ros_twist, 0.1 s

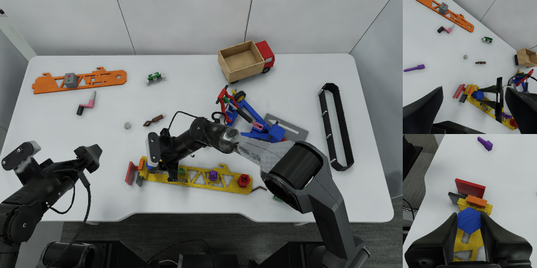R 247 151 66, -16 69 -71, 98 21 -1, 31. L 197 272 259, 69 -11 -72, 34 -83 45, 90. Camera 2 -3 847, 40 2 -92, 1 -100 -2

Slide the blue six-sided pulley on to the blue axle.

right_twist: {linear: {x: -0.001, y: 0.001, z: -0.037}, angular: {x: 0.00, y: 0.00, z: 0.00}}
right_gripper: {position: 0.000}
left_twist: {linear: {x: 0.000, y: 0.000, z: 0.000}, angular: {x: 0.00, y: 0.00, z: 0.00}}
left_gripper: {position: 0.090}
